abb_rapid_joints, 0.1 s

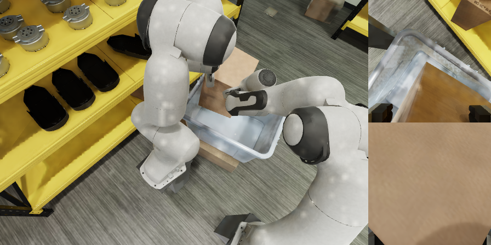R joints 33 36 12 -118 -2 176 30, 463 215 505, 21 33 -92, 85 -53 0, 76. L joints 3 9 14 -149 -15 159 -61, 419 390 525, 5 -4 -100, 68 73 0, 76. Camera -146 26 1377, 31 29 -91, 68 -73 0
T_ROB_R: MoveAbsJ [33.2,35.6,11.5,-118.3,-1.8,175.6,29.8], vmax, fine, tool0;
T_ROB_R: g_MoveTo 76.2;
T_ROB_L: MoveAbsJ [2.9,9.2,14.2,-149.3,-15.2,159.2,-60.7], vmax, fine, tool0;
T_ROB_L: g_MoveTo 75.8;

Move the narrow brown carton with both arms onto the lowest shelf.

T_ROB_R: MoveAbsJ [39.0,22.6,10.1,-123.4,-1.4,170.1,36.4], vmax, fine, tool0;
T_ROB_R: g_MoveTo 75.9;
T_ROB_L: MoveAbsJ [3.6,-11.2,17.0,-155.9,-4.7,147.8,-66.1], vmax, fine, tool0;
T_ROB_L: g_MoveTo 75.5;
